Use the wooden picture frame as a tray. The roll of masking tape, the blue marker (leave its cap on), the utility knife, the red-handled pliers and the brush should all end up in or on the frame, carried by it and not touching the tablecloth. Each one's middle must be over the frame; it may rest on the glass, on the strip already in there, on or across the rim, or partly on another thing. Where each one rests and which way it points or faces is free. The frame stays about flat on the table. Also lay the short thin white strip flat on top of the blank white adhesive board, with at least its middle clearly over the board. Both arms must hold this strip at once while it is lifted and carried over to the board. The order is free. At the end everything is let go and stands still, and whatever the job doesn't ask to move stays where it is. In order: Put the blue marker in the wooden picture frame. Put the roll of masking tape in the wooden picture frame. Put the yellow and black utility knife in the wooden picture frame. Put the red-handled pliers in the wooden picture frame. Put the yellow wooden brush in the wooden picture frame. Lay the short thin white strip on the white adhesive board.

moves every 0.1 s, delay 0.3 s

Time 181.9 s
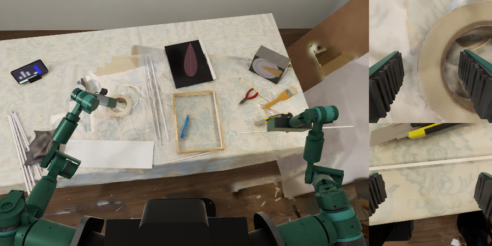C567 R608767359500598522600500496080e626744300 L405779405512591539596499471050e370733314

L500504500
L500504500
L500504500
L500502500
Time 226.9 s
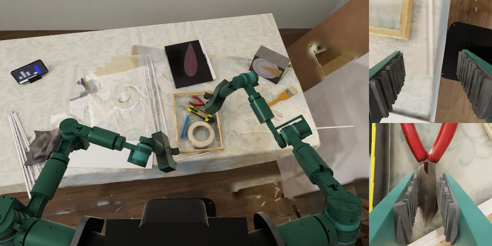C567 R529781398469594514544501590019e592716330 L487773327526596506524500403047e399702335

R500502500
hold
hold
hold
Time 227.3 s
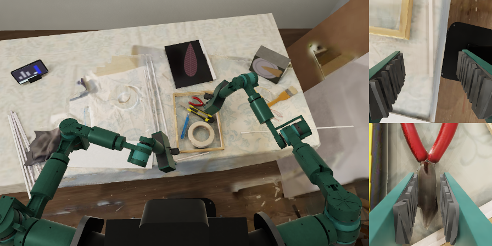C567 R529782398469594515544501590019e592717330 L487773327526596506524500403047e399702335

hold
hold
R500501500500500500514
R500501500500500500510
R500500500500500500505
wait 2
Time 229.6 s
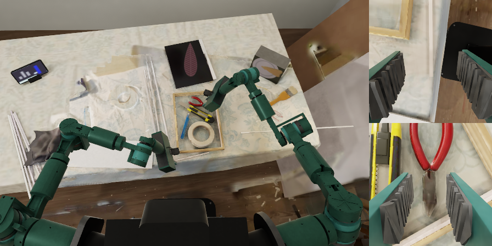C567 R528774399468594515545501589029e592714331 L487773327526596506524500403047e399702335

R529493526500525501500e496504498
R537492529500530501500e496504498
R546492530501535500500e495504498
R555494528500539501500e494505497
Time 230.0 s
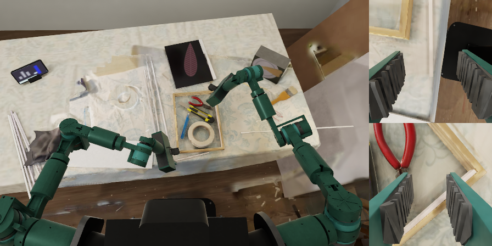C567 R537772408474594524568500573029e591715331 L487773327526596506524500403047e399702335

R564496523500542501500e494505497
R570499516500544501500e495505497
R575502508499545502500e495505497
R578505500499545502500e495505497
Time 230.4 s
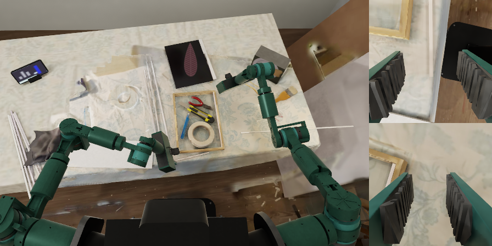C567 R560769419491593535597501524029e589717330 L487773327526596506524500403047e399702335

R578508491499544500500e496505497
R573510483499541500500e497505497
R565510478499537499500e497505497
R557511475499532499500e498504498
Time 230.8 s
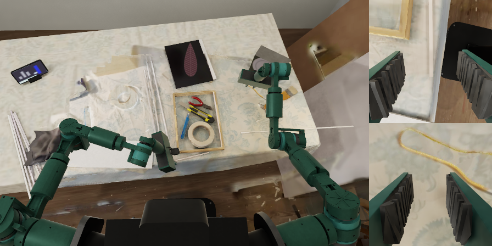C567 R592771420513594533591502458029e587719329 L487773327526596506524500403047e399702335

R545509476499526499500e498503498
R532507480498519499500e499502499
R518504488499511499500e500501500
R507502495500504499500e500501499
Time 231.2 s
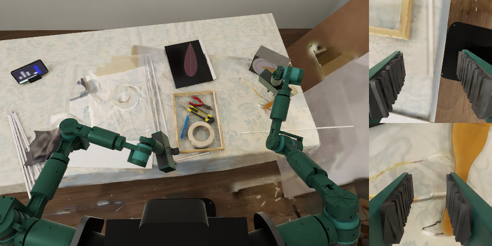C567 R617775410528593522560500420029e586721328 L487773327526596506524500403047e399702335

hold
hold
hold
hold
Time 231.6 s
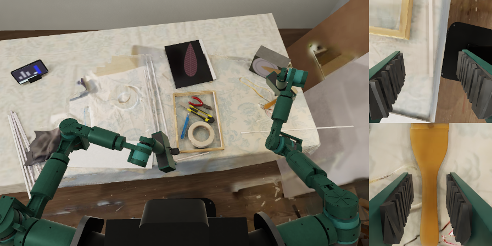C567 R621776407531593518553499415029e586722327 L487773327526596506524500403047e399702335

R499503500500500500511
R499506500500500500511
R499507500500500500506
R499507501
R500506501
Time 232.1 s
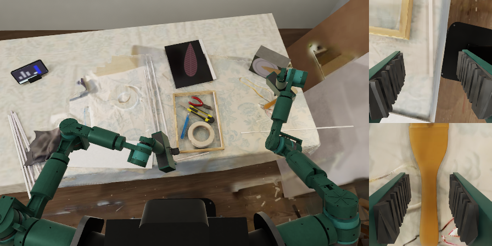C567 R621776407531593518552499415040e586722327 L487773327526596506524500403047e399702335

R500505500
R500505500
R500505500
R500504500
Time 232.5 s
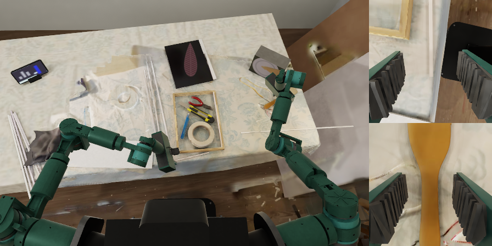C567 R621779408531593518552499415040e586723327 L487773327526596506524500403047e399702335

R500503500
R500503500
R500503500
R500503500
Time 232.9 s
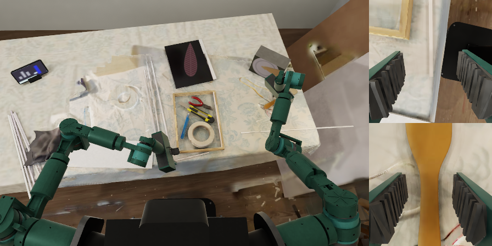C567 R621781408531593518552499415040e586723326 L487773327526596506524500403047e399702335

R500502500
R500502500
R500503500
R500503500
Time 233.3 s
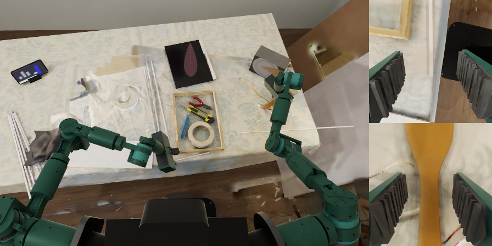C567 R621782407531593518552499415040e586723326 L487773327526596506524500403047e399702335

R500502500
R500502500
R500503500
R500503500
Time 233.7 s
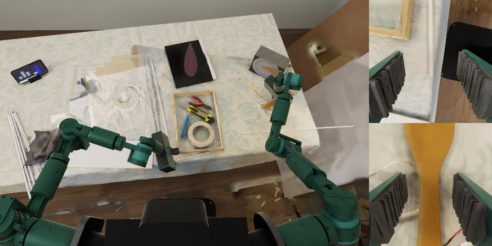C567 R621783407531593518552499415040e586724326 L487773327526596506524500403047e399702335

R500502500
hold
hold
hold
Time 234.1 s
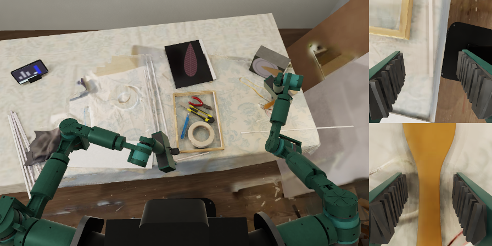C567 R621784407531593518552499415040e586724326 L487773327526596506524500403047e399702335

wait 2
R500501500500500501469
R500501500500500500469
R500501500500500500477
R500501501500500500485
R500500500500500500485
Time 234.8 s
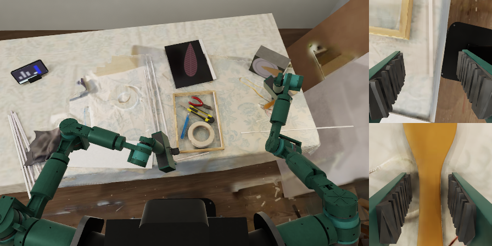C567 R620784407531593518552499415025e586724326 L487773327526596506524500403047e399702335

R500500500500500500485
R498495499
R497489497
R497490497
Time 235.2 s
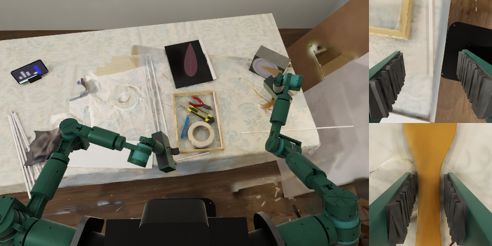C567 R620784407531593518552499415025e586724326 L487773327526596506524500403047e399702335

R494494494
R491496491
R490496490
R490496490
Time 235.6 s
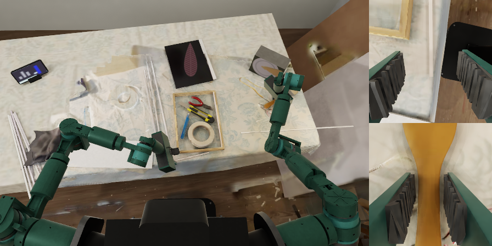C567 R619781406531593518552500414025e585725325 L487773327526596506524500403047e399702335

R490497490
R491497491
R492497492
R496499495
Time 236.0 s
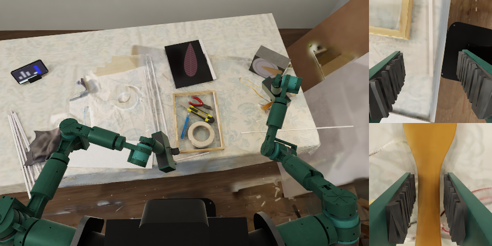C567 R615779402531593518552500414025e582727322 L487773327526596506524500403047e399702335

R496499496
R495498495
R494498494
R495498495
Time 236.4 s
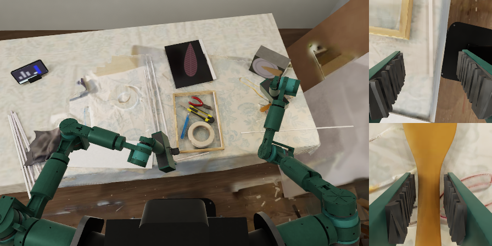C567 R613778399531593518552499414025e579728320 L487773327526596506524500403047e399702335

R495498495
R496498496
R496499496
R497499496
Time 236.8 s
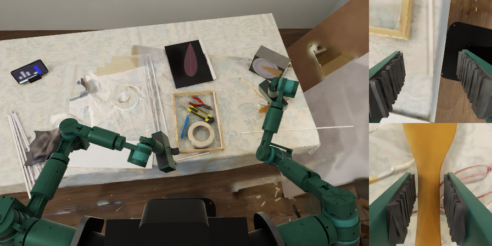C567 R611777397531593518552499415025e578729319 L487773327526596506524500403047e399702335

R497499497
R497499498
R497499498
R498499497
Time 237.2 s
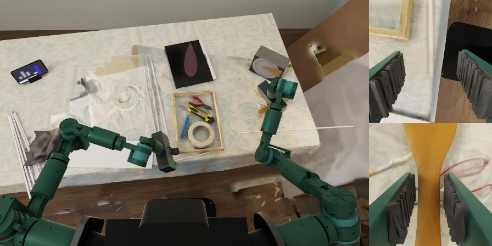C567 R610777396531593518552499415025e577730318 L487773327526596506524500403047e399702335

R498499497
R498499498
R498499499
R498500498
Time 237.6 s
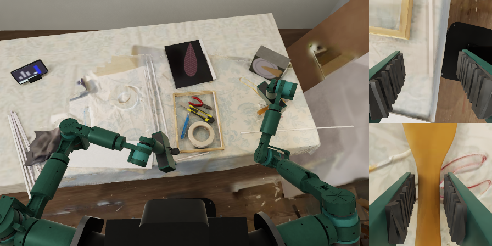C567 R609777395531593518552499415025e576730317 L487773327526596506524500403047e399702335

R498499498
R498499498
R498499499
R498499498
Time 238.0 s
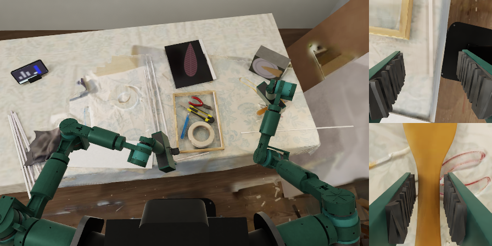C567 R608776394531593518552499415025e575731317 L487773327526596506524500403047e399702335

R499499498
R499500498
R498500498
hold
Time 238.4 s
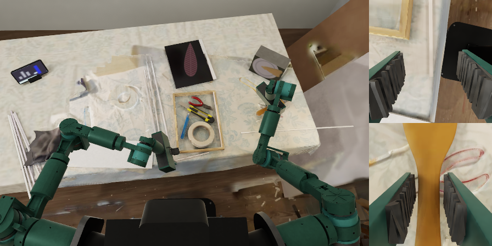C567 R607776394531593518552499415025e575731316 L487773327526596506524500403047e399702335

hold
hold
hold
R498499502500498500490e501499501
